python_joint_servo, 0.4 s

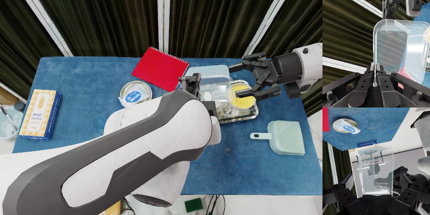R joints -23 9 11 -118 58 86 15, 497 -137 334, -18 92 -35, -97 -11 21, 85. L joints -56 -22 23 -149 135 149 -117, 476 -28 358, 92 -24 -30, -37 -34 -86, 3. Camera 181 35 842, 39 4 -92, 10 -100 0
right.servo_j([-0.408, 0.165, 0.186, -2.066, 1.016, 1.500, 0.264])
right.gripper.move(0.085)
left.servo_j([-0.985, -0.378, 0.407, -2.597, 2.349, 2.597, -2.041])
left.gripper.move(0.003)

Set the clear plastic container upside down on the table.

right.servo_j([-0.408, 0.161, 0.192, -2.074, 1.018, 1.507, 0.262])
left.gripper.move(0.000)
